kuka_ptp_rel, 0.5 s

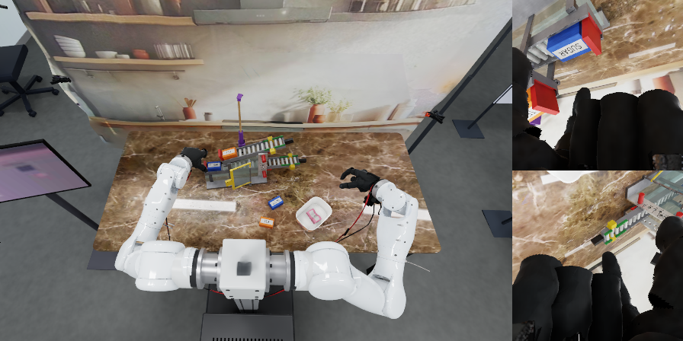R joints -104 -45 125 -103 -2 0 59, 396 -383 268, 12 93 -34, -84 28 47, 50, tips -7 -109 213, 5 -178 200, -24 -127 100, -12 -128 91, 9 -120 81. L joints 77 -53 -78 -108 57 3 -46, 514 230 209, 8 -37 -92, 98 20 1, 56, tips -42 107 206, -26 176 202, -28 125 101, -16 123 93, 2 118 87. Camera -164 -33 1264, 53 1 -85, 3 -100 0

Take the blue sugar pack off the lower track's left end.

R: GRIP(49.5)
L: PTP_REL {A1 -6.95, A2 -2.66, A3 8.02, A4 9.62, A5 7.40, A6 -1.85, A7 1.42}
L: GRIP(55.3)
